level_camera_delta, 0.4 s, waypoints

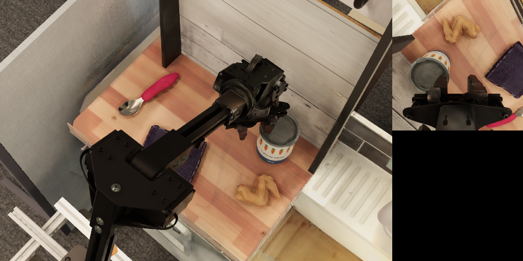R 89 782 372, -1 100 0, -97 0 -24, 29. Camera 887, 0 91 42, 100 0 0

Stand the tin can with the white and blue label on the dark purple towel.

R520506506499512500499
